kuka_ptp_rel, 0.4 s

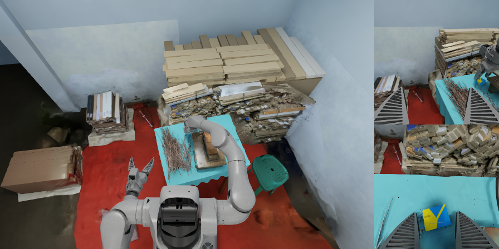R joints 39 -3 -131 -50 142 -31 -31, 688 -47 49, 43 -2 -90, 23 -96 14, 73. L joints 127 -1 -8 -164 -6 16 -5, 348 248 254, 94 -2 -33, -3 -100 -1, 119. Camera -130 -29 1353, 55 1 -83, 1 -100 0

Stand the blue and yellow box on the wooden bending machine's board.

R: PTP_REL {A1 -1.98, A2 1.52, A3 -0.30, A4 3.91, A5 -0.35, A6 -0.75, A7 1.17}
R: GRIP(73.8)
